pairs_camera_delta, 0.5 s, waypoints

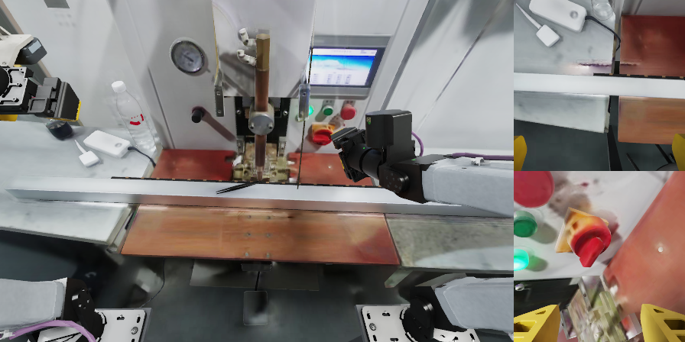R 212 -54 613, -13 -27 95, 44 84 30, 50. L -365 -96 415, -2 25 97, 100 0 3, 93. Camera 561, 0 -67 -75

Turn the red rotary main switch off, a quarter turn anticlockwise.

R: position x=-16 y=-12 z=+62 rotation rx=+15.5 ry=-2.5 rz=+28.2 grip=-1
